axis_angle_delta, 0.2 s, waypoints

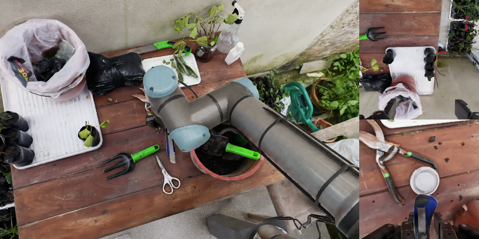R 462 -77 74, -13 -14 -98, -18 -97 16, 33. L 373 359 433, 49 -2 -87, 1 100 -2, 88. Camera 282 46 885, 23 -19 -95, -26 -96 13

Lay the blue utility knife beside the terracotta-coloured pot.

right position: -2.8 -0.3 -2.9; rotation: -0.09 0.21 0.97 10.4; gripper: 0.0
left gripper: 8.8
